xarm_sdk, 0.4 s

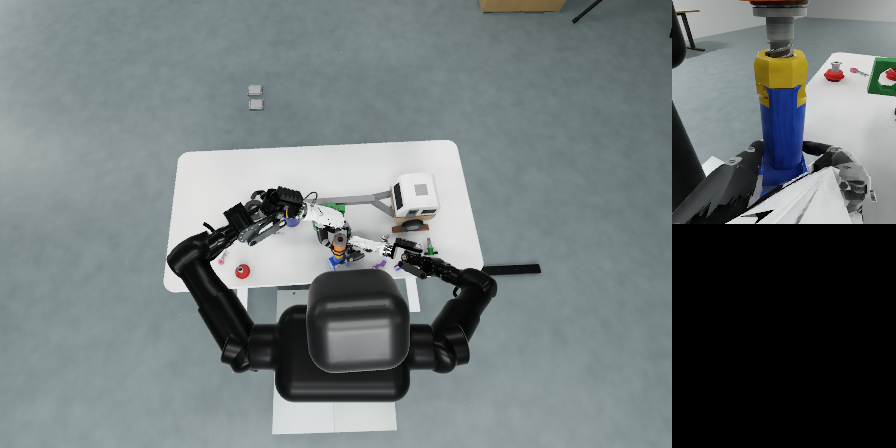R 295 4 78, -47 85 -26, 87 48 0, 31, tips -17 117 199, -17 166 214, -29 117 165, -49 121 160, -70 124 156. L 293 3 257, -62 -33 -71, 50 -87 -3, 39, tips 19 100 206, 21 170 209, 30 114 158, 51 119 153, 72 125 149. Camera 2 26 1207, 35 -1 -94, 0 -100 1
right.set_servo_cartesian([294.7, 4.0, 77.8, -179.9, -75.2, 119.0])
right.set_gripper_position(276)
right.move_thumb(-17.1, 117.0, 199.5)
right.move_index(-17.4, 165.8, 214.3)
right.move_middle(-28.7, 117.2, 164.8)
right.move_ring(-49.4, 121.1, 159.9)
right.move_little(-69.8, 124.1, 155.5)
left.set_servo_cartesian([292.7, 2.8, 256.8, -177.8, 44.5, 31.4])
left.set_gripper_position(329)
left.move_thumb(19.2, 100.2, 206.4)
left.move_index(20.7, 169.6, 209.0)
left.move_middle(30.1, 114.3, 157.6)
left.move_ring(51.0, 119.3, 153.0)
left.move_little(71.7, 124.6, 148.8)

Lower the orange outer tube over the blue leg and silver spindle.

right.set_gripper_position(0)
right.move_thumb(-17.1, 116.9, 199.6)
right.move_index(-17.4, 165.9, 214.3)
left.set_servo_cartesian([292.4, 3.7, 252.6, -177.8, 44.5, 31.5])
left.set_gripper_position(0)
left.move_middle(30.1, 114.3, 157.4)
